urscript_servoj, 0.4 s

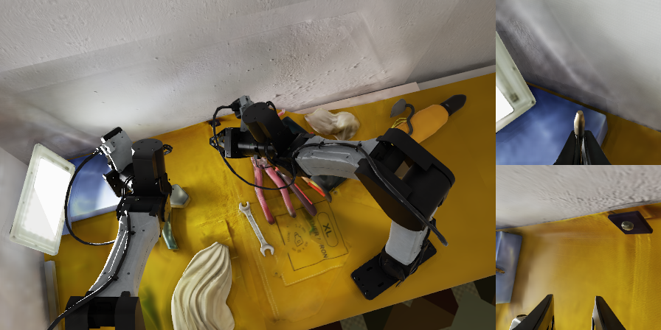R joints 17 109 54 18 -15 47, 449 -122 77, 66 48 -58, -9 -71 -69, 26. L joints -33 126 87 -1 -45 -17, 528 106 113, 84 29 -45, 22 -95 -20, 5. Camera 106 14 950, 28 -18 -94, -54 -84 0
servoj([0.3053, 1.8967, 0.9424, 0.3140, -0.2645, 0.8251]) # right
rq_move(186) # right
servoj([-0.5765, 2.2046, 1.5249, -0.0124, -0.7848, -0.2992]) # left
rq_move(241) # left

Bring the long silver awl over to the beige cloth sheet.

servoj([0.3145, 1.9581, 0.9873, 0.4434, -0.3022, 0.8786]) # right
rq_move(187) # right
servoj([-0.5057, 2.2784, 1.5329, 0.3527, -0.7690, -0.0895]) # left
rq_move(255) # left
